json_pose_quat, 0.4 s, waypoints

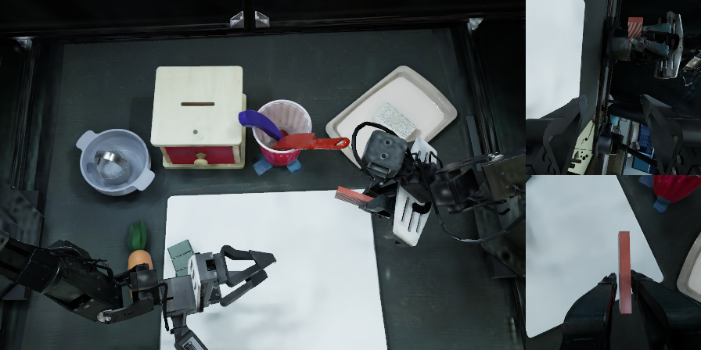R 12 -166 141, 16 58 -80, 92 -38 -9, 9. L -83 -6 133, 15 -97 -21, 13 -19 97, 60. Camera -215 -2 866, 35 -1 -94, -4 -100 0
{"right": {"position": [0.012, -0.166, 0.141], "rotation": [0.210, -0.797, -0.515, -0.236], "gripper": 0.009}, "left": {"position": [-0.083, -0.006, 0.133], "rotation": [0.629, 0.771, 0.098, 0.016], "gripper": 0.060}}

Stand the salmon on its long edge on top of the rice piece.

{"right": {"position": [0.133, -0.234, 0.117], "rotation": [0.138, -0.876, -0.383, -0.259], "gripper": 0.000}, "left": {"position": [-0.056, 0.041, 0.122], "rotation": [0.454, 0.874, 0.139, -0.099], "gripper": 0.061}}
